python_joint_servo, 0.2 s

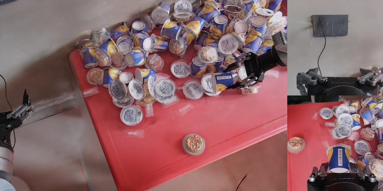R joints -124 -4 84 87 39 1 -65, 442 -397 125, 24 54 -81, 96 -23 13, 55. L joints 57 -43 -19 -131 -57 33 -35, 549 224 243, 96 -11 -24, -12 -99 -3, 104. Camera 102 -2 887, 44 -15 -89, -33 -94 0
right.servo_j([-2.160, -0.066, 1.464, 1.525, 0.678, 0.011, -1.129])
right.gripper.move(0.055)
left.servo_j([0.987, -0.758, -0.336, -2.290, -0.989, 0.573, -0.608])
left.gripper.move(0.104)

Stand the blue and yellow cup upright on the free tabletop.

right.servo_j([-2.241, 0.035, 1.387, 1.390, 0.873, 0.238, -1.194])
right.gripper.move(0.041)
